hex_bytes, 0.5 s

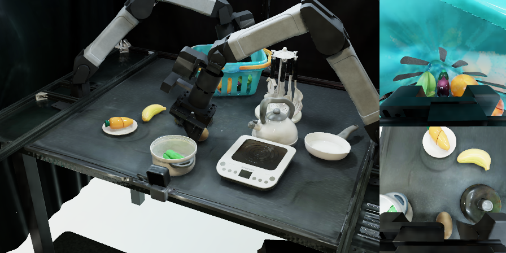R 23 638 1076, -37 92 13, 33 0 94, 70. L 132 636 1425, 25 94 -24, -82 7 -57, 30. Camera 656, 0 49 87, 100 1 0

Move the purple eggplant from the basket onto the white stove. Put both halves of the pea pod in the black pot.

8008008008008008001517F58008137F87F47FC9E9
